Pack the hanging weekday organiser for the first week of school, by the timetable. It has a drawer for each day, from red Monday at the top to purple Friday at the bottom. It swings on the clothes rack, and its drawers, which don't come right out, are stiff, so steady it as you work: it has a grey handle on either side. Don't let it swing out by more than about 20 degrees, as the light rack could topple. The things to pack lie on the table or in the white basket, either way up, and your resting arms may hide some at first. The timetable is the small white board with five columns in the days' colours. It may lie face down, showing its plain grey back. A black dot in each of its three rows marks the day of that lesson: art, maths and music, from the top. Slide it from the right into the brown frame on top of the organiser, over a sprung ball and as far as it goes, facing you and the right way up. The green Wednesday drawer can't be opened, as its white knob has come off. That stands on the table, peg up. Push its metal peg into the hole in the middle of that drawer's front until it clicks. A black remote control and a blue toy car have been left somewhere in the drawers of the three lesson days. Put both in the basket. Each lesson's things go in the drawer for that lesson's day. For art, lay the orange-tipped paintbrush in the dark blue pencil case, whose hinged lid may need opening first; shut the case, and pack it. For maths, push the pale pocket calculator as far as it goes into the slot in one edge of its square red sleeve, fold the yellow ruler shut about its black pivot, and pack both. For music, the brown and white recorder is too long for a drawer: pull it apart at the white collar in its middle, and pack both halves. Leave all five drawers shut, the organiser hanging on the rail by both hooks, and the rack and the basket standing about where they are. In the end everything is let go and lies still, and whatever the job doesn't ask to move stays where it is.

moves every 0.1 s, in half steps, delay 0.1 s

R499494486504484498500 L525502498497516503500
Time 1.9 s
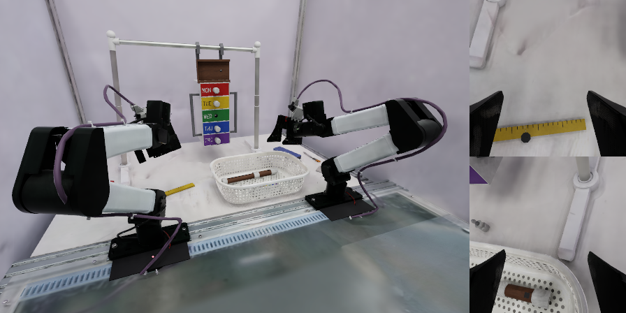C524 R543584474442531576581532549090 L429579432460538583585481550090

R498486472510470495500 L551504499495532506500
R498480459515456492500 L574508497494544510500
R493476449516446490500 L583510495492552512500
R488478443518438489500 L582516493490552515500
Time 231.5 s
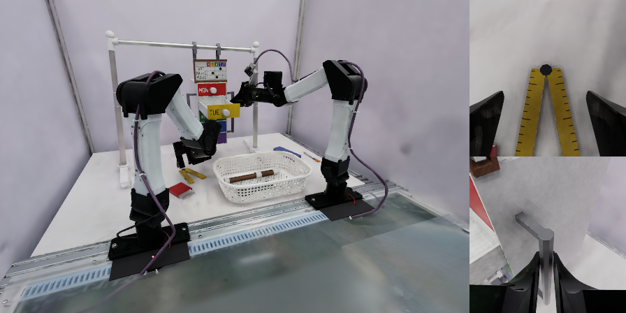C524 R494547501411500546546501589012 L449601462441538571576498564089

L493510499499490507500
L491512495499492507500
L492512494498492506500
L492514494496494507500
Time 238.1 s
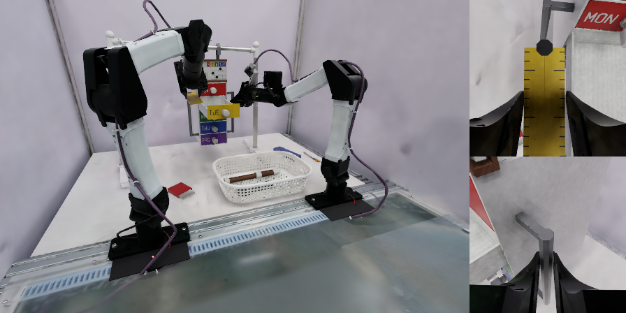C524 R494547501411500546546500589012 L464530459476552582594491534043

L557496498486500501490
L540492500494500500490
L538484508501500498490
L532484509506500500490
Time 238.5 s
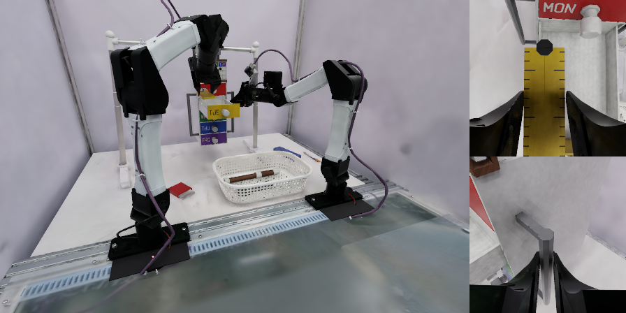C524 R494547501411500546546500589012 L472531460478558578595493532043

L534480513508500499490
L532482514508500499490
L528484513507500498490
L522482511507500498490
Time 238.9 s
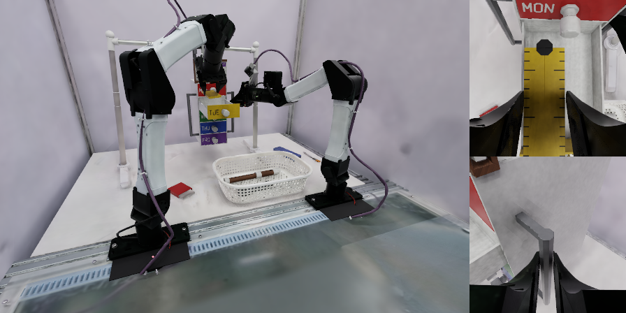C524 R494547501411500546546500589012 L477530462480557579595492530043

L519482508508500499490
L519482506508500499490
L520484507508500499490
L521482510510500498490
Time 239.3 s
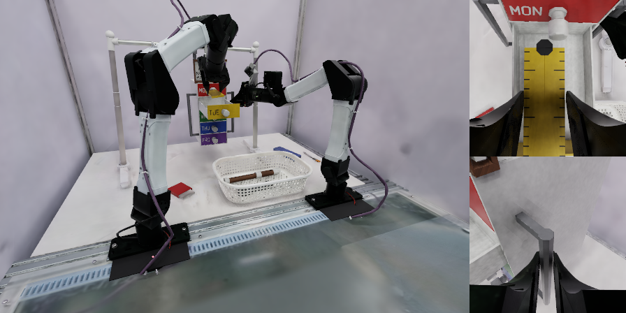C524 R494547501411500546546500589012 L480530464482557580595491528043

L515482507508498499490
L509482505507498498490
L506480505508498499490
L503484500507498498490
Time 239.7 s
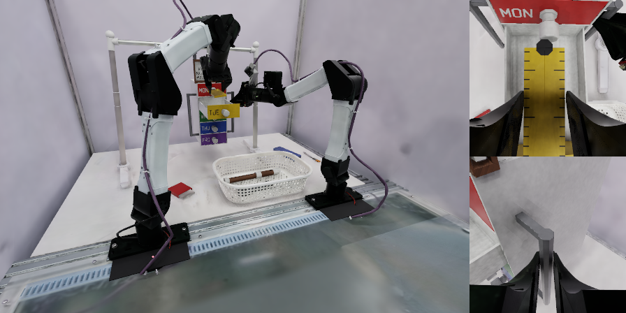C524 R494547501411500546546500589012 L481529465482556581596490528043

L503486500506498500490
L503486500506498500490
L503486500506498500490
L501490498
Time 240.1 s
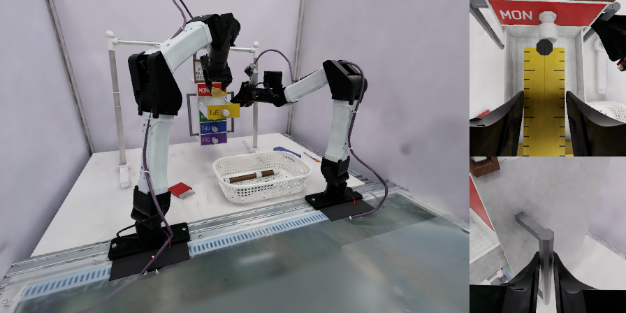C524 R494547501411500546546500589012 L482528465482555581596490528043

L500494500
hold
hold
hold
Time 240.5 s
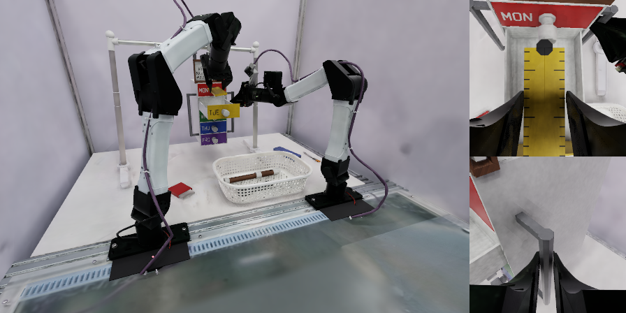C524 R494547501411500546546500589012 L482528464481555582595490528043

hold
L506506502495500496490
L512516502490500494490
L510532503482502493490
L508554499474502494490
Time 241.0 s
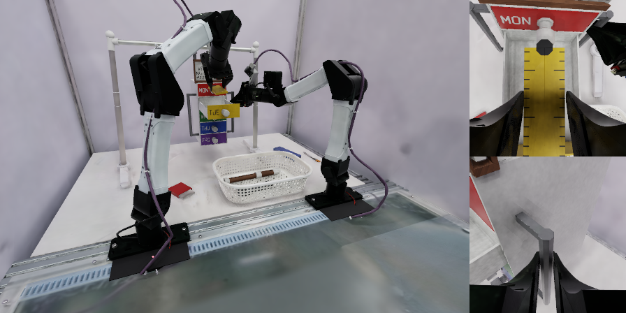C524 R494547501411500546546500589012 L483527466482555582595487529043

L503562503473504495490
L497560510473504495490
L493560520479504498490
L488548529487502500490
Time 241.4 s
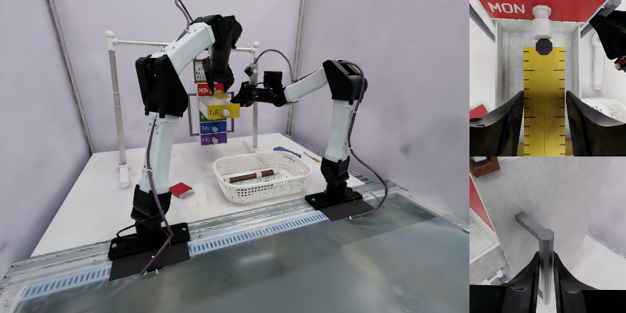C524 R494547501411500546546500589012 L484533466484563576595488529043

L488546529497500500490
L490550528503500500490
L497544516507504501490
L500512506514506499490
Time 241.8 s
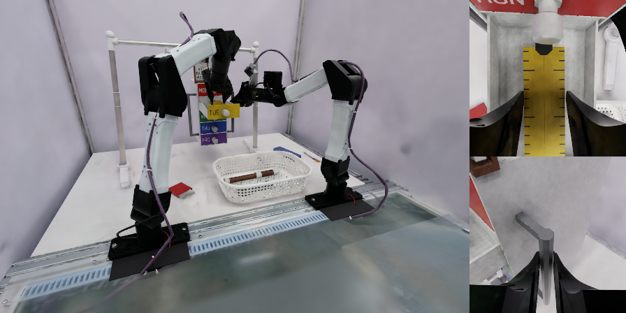C524 R494547501411500546546500589012 L482546469481567571595494532043

L499482504521504494490
L499470504519504493490
L496480505515502497490
L495492503511504499490
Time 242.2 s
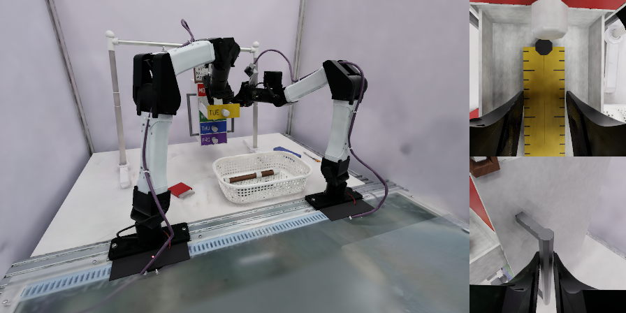C524 R494547501411500546546500589012 L482545470483563576595489531043

L494504500509504502490
L494506498509504502490
L494498498509504502490
L494498498507502504490
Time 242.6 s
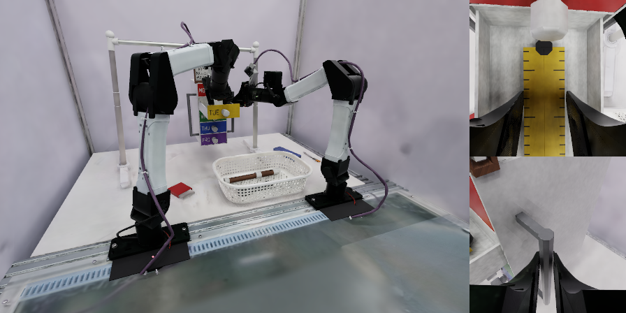C524 R494547501411500546546500589012 L482546470483560578594487530043

L494500498503502505490
L494502495
L494500495
L495502493
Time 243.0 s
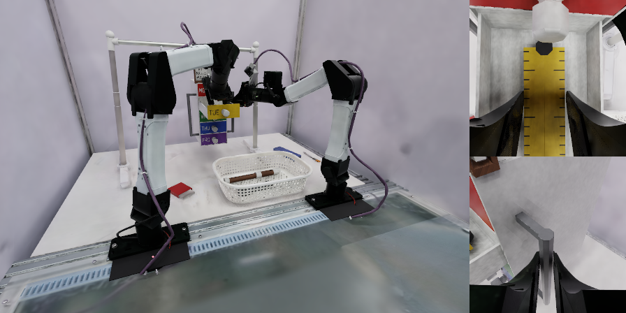C524 R494547501411500546546500589012 L482546471483559579594487530043

L495502493
L495502493
L494502495
L495502496
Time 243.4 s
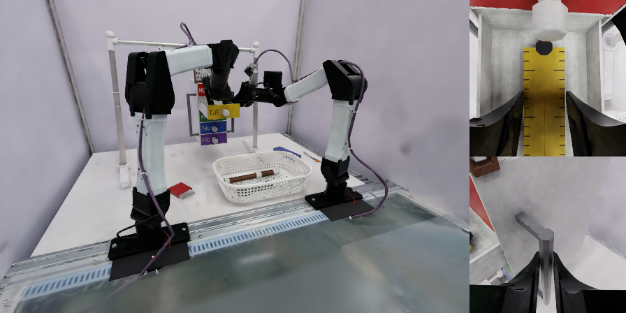C524 R494547501411500546546500589012 L482546470483558580595488529043

L497502497
L498502496
L498502496
L498502496
L497502497
L498502496
L498502496
hold
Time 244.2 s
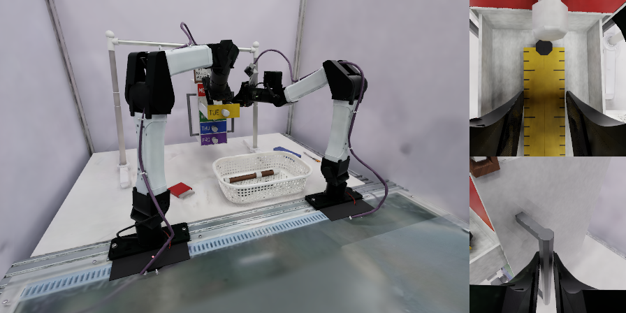C524 R494547501411500546546500589012 L482546470483558579595489529043

hold
hold
hold
hold
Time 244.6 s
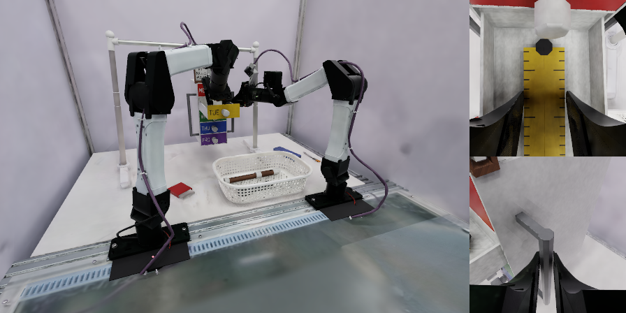C524 R494547501411500546546500589012 L481546470483559579595489529043

L502500501500500497515
L502500501501500498515
L502500501501500498515
L503498503
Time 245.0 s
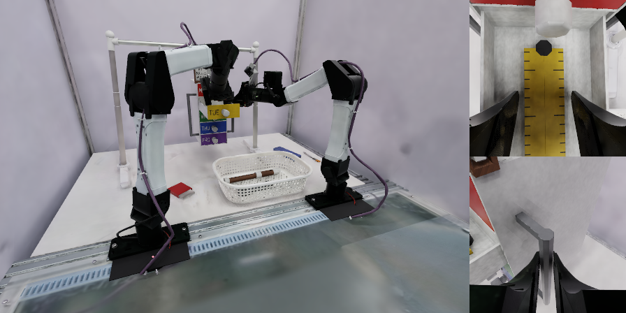C524 R494547501411500546546500589012 L481547470482559579595490529057

L503496503
L502496504
L505496504
L502470504
L505444504
L497420500
L493420499500498497500
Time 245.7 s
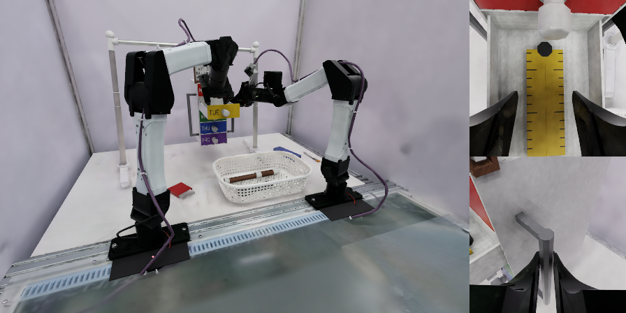C524 R494547501411500546546500589012 L481538470484556582595486528057

L466470479494492500500
L443514465490486502500
L422538453492482501500
L409522449498478496500
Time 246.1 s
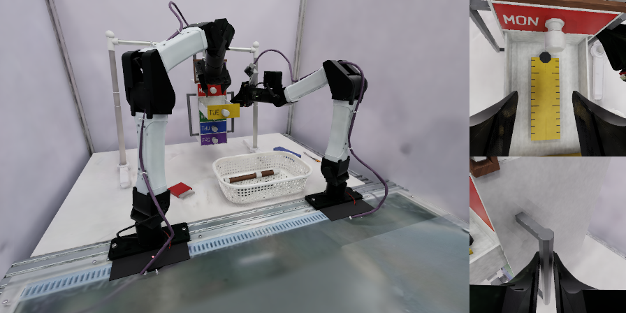C524 R494547501411500546546500589012 L476536465481558579594487532057

L411498451511476491500
L416488460519476487500
L446492480515482489500
L450508484510484495532
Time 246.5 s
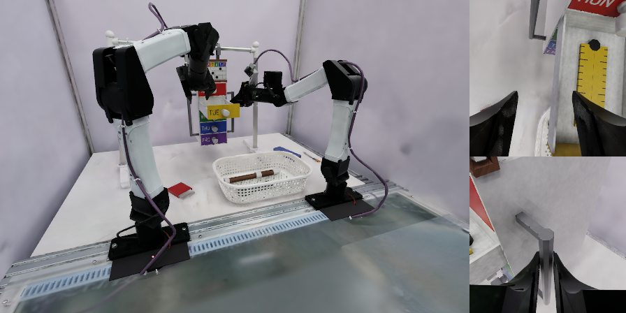C524 R494547501411500546546500589012 L462536455475556579590482541057

L451522487507484498532
L440544475502484501524
L438550468500484506500
L448548472499488510500
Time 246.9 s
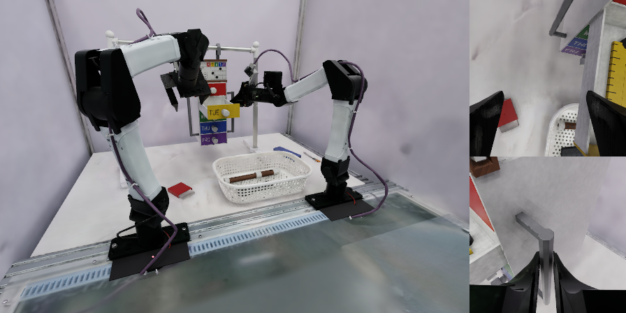C524 R494547501411500546546500589012 L454542449470557577587483547089

L457556474497492513500
L469540490498494512500
L472548492496494515500
L477552491497492516500
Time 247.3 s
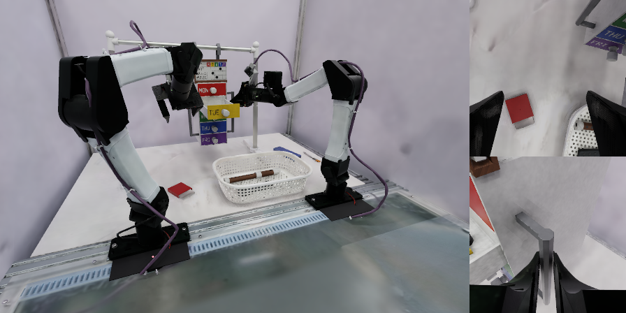C524 R494547501411500546546500589012 L449550444466557574586487550089

L475572484493490520500
L481552489496492517500
L489550491500490516500
L496554492503488515500
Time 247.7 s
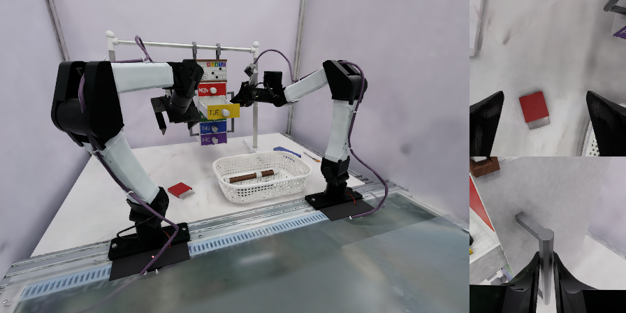C524 R494547501411500546546500589012 L446561440458558570585497553089

L497572485501484517500
L496554492502486513500
L495554493505482512500
L495558493507480514500
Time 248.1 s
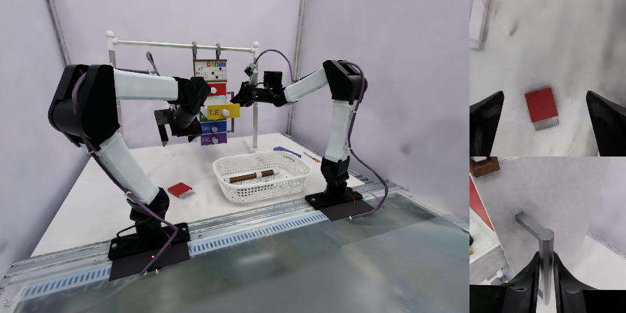C524 R494547501411500546546500589012 L446571436452556567583503556089

L499580486504478517500
L498564490501482514500
L495564490502480513500
L493564489508480509500
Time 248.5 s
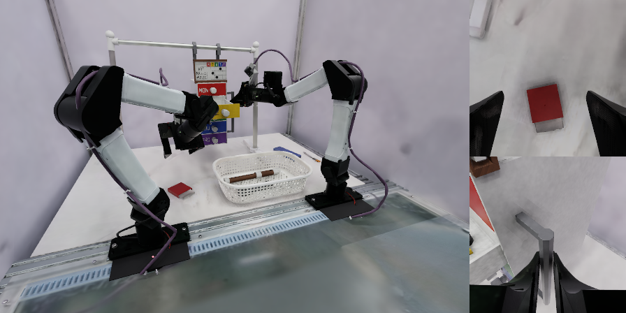C524 R494547501411500546546500589012 L446581433445554564579507561089

L493576484507480511500
L494566485504482508500
L495552490507482504500
L497540495511484499500
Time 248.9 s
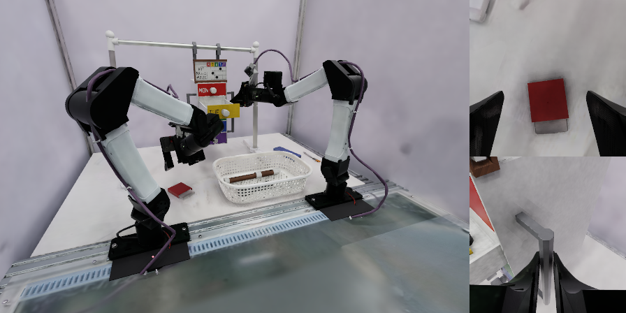C524 R494547501411500546546500589012 L446592430440552560574508567089

L494542492508486499500
L494540492507488501500
L495534493506490502500
L497528495506492502500
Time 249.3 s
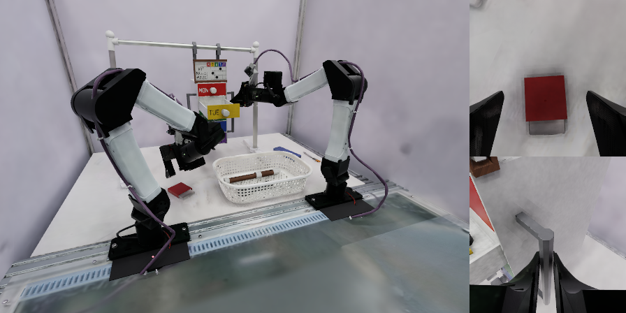C524 R494547501411500546546500589012 L446597429439552559570502571089

L495524496505492504500
L493522496502492504500
L491524495500494506500
L492524494500494506500
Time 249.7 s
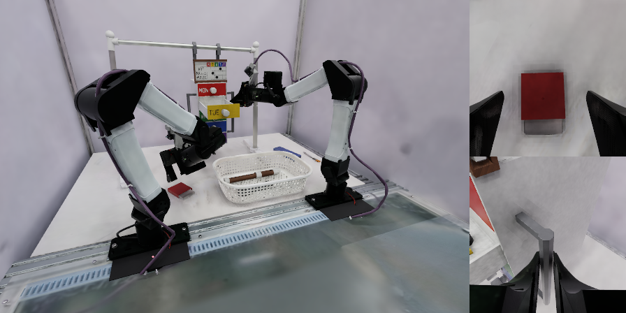C524 R494547501411500546546500589012 L447600428439553559568498573089

L492520494499496507500
L494514495498498509500
L493508496498498509500
L493508496497498510500
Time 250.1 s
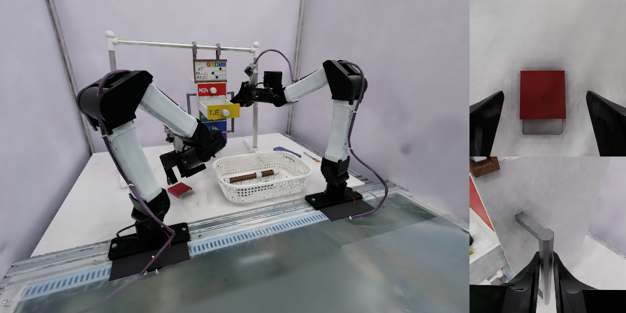C524 R494547501411500546546500589012 L447602428439553559568497574089

L490506497497498510500
L490506497497498510500
L490504497497500510500
L493502496498500509500
